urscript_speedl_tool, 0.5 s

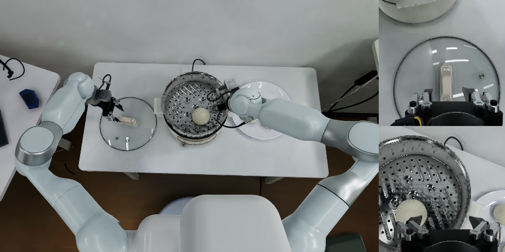R 129 1096 463, -16 92 36, 92 0 40, 90. L -327 1236 466, 30 95 -6, -19 0 -98, 55. Camera 1345, -1 95 32, 100 1 0

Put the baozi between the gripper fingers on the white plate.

speedl(in_tool([-0.013, -0.091, 0.020, 0.04, -0.05, -0.07]), a=5) # right
rq_move(0) # right
speedl(in_tool([0.000, 0.000, 0.000, 0.00, 0.00, 0.00]), a=5) # left
rq_move(98) # left
